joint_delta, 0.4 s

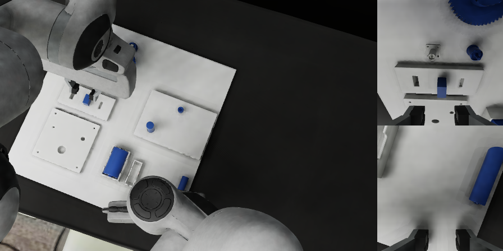R joints 12 25 20 -149 -39 167 99, 303 12 17, -4 -1 -100, 26 -96 0, 27. L joints -5 34 2 -112 1 114 45, 499 235 66, -51 6 -86, -6 -100 -3, 29. Camera 268 -56 1109, 21 6 -98, 28 -96 0

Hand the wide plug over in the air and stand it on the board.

R504515495511500501504501 L504528495530497484521501
